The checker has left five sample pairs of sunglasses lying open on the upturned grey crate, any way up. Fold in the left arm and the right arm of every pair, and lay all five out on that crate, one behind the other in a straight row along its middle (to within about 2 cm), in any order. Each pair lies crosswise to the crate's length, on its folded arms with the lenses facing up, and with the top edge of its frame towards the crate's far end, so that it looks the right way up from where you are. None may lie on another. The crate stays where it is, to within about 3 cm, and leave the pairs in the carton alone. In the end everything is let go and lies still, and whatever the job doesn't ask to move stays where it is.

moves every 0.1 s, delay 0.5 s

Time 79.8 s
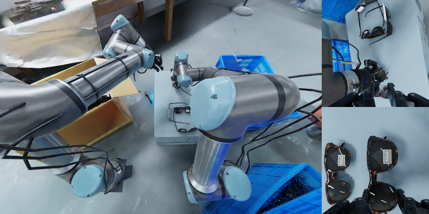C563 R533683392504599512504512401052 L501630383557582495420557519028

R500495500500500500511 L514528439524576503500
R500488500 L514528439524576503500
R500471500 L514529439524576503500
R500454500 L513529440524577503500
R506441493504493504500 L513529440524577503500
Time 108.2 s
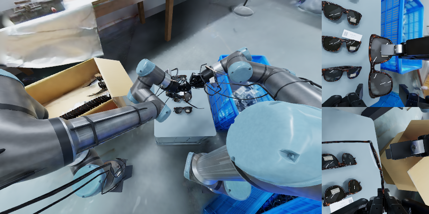C563 R542642359431572498428432514005 L541639342570571502571430502068

L502502500500500500460
hold
R500500500500500500517 L501501500500500500460
R500500499500500500517 L500500500500500500460
R507493500500500500517 L500500500500500500460
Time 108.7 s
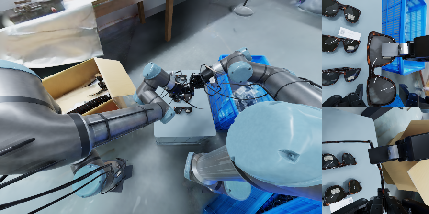C563 R542642359431572498428432514005 L545644342570572502572430502068

R514486500500500500517 L500500500500500500460
R527479507501499502510
R538474515503498504500
R536495533506494510500
R530517549509492516500
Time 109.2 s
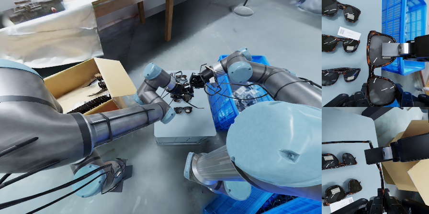C563 R542642359431572498428432514009 L546645342570572502572430502053

R517538554510491518478
R506551555510491518478
R495552530508494514478
R487548505506496509490
R487533475504498505489
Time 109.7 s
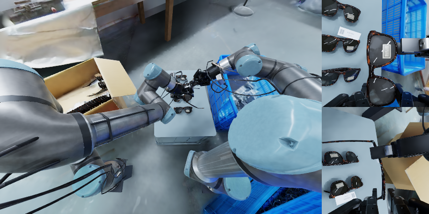C563 R549638362428570498431429511022 L546645342570572502572430502053

R489521451502499503500
R487506441
R485493438
R483488448
R482486459
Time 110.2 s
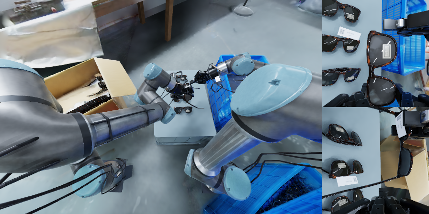C563 R551651374418558497442418499000 L546645342570572502572430502053

R487489473
R492493484
R504494490
R515495493
R528494479
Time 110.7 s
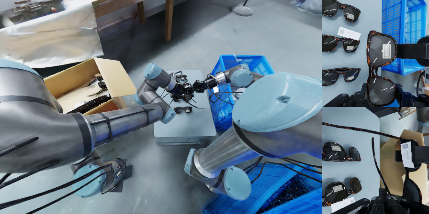C563 R546653358417556497444417498000 L546645342570572502572430502052

R537493464
R534493443
R527494426
R514502423
R502509426
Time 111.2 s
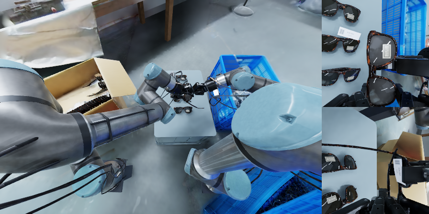C563 R545650352417556497444417498000 L546645342570572502572430502052

R491518457
R484523487
R484519521
R487513546
R486504558
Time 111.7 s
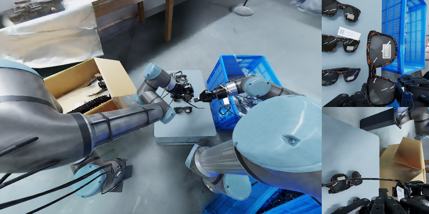C563 R554649336417556497444417498000 L546645342570572502572430502052

R486496564
R485492555
R484489544
R488491530
R492494519
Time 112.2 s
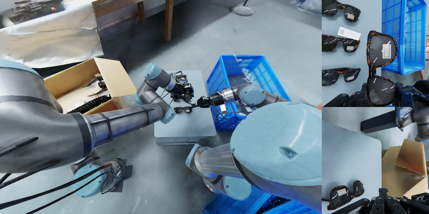C563 R551654333417556497444417498000 L546645342570572502572430502052

R501495513
R509495512
R524492517
R537488523
R544485528
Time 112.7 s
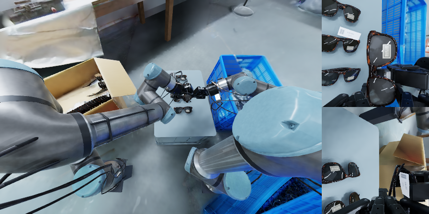C563 R546652347417556497444417498000 L546645342570572502572430502052

R546483530
R539485526
R531487521
R521492514
R513495509
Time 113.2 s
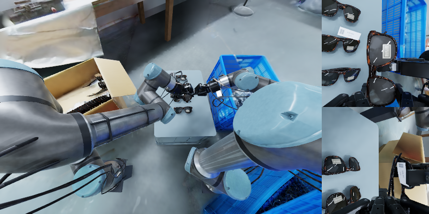C563 R550650352417556497444417498000 L546645342570572502572430502052

R508497506
R504498503
R503499502
R502499501
hold
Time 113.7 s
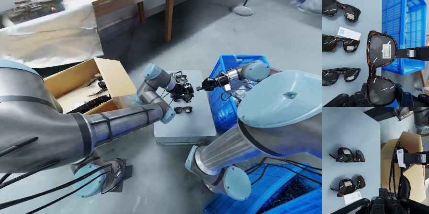C563 R560646359417556497444417498000 L546645342570572502572430502052

hold
hold
hold
R506498500500500497500 L498503496503506503490
R513495500500500495500 L497506491507512506490
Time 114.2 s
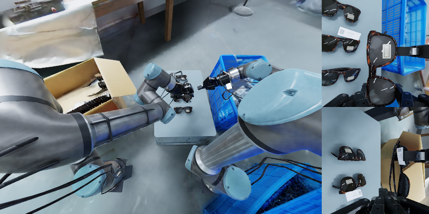C563 R562646360417556497444417498000 L546645342570572502572430502052

R527490501500500491540 L492515480515528514490
R538485501500500487540 L489520471522542521490
R538485501500500487540 L486527462528554527490
R534486501500500488540 L484531457531562531490
R524490501500500492540 L482533454533566533490
R515493501501500495533 L481533453534569534490
R508496501501500497520 L480534453535570535490
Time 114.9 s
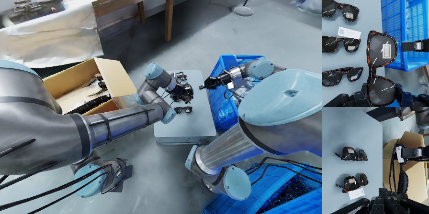C563 R565645360419559497441419498000 L545647340566575499575434491052

R504497500501500499520 L480534453535570535490
R502498500500500499513 L482545459531562531490
L484555465527554527490
L489561476519538519490
L493566485512524512490
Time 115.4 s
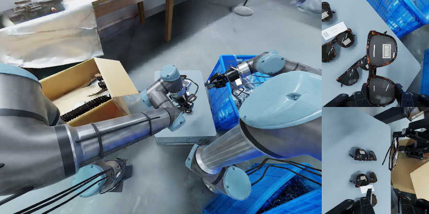C563 R574642360426567497433426498044 L541657327536593495565471430052

L496558492507513507490
L498550496503507504490
L499538498502503502490
L499529499
L499519500500501500514
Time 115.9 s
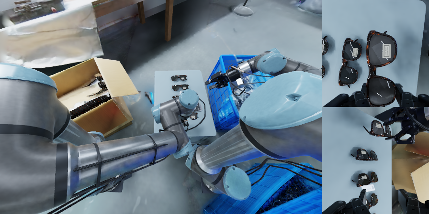C563 R575641360426568497432426498060 L536671315507599512514511402052

L500511500500500500510
L500506500500500500510
L500503500500500500510
L500494500500500500510
L499486500
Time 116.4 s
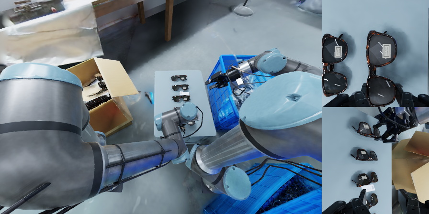C563 R575641360427568497432426498060 L535685314504599516505515401052

L499468500
L500450501
L501435506
L500425510
L500420517
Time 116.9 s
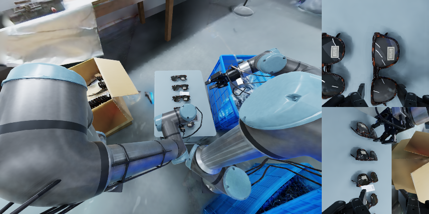C563 R575641360427568497432426498060 L535687314504599516505515401062

L499417523
L498422525
L498427526
L498442522
L498454517
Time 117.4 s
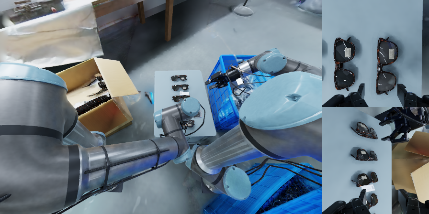C563 R575641360427568497432426498060 L535673315504599516505515401062

L499470511
L499481507
L500489504
L500493502
L500496501
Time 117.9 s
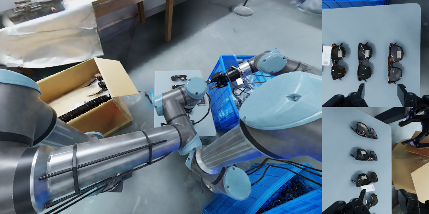C563 R575641360427568497432426498060 L535651322504599516505515401062

L500497500
L500498500
hold
hold
hold
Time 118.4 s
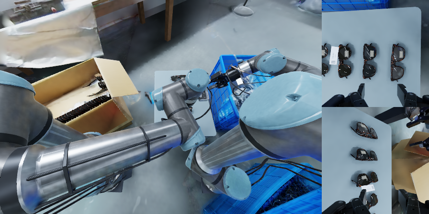C563 R575641360426568497432426498060 L535646324504599516505515401062

hold
hold
hold
hold
hold
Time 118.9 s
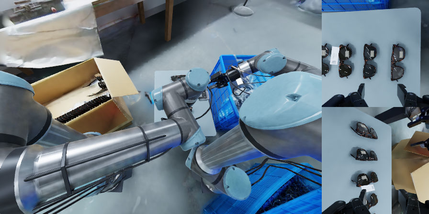C563 R575641360426568497432426498060 L535645324504599516505515401062

hold
hold
hold
hold
hold
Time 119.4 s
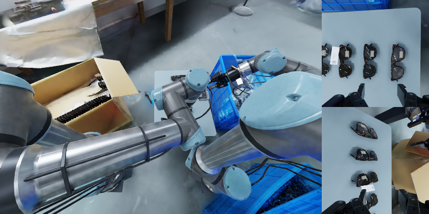C563 R575641360426568497432426498060 L535645324504599516505515401062

hold
hold
hold
hold
hold
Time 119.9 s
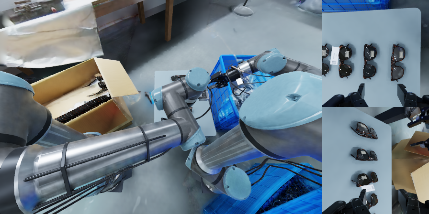C563 R575641360426568497432426498060 L535645324504599516505515401062

done
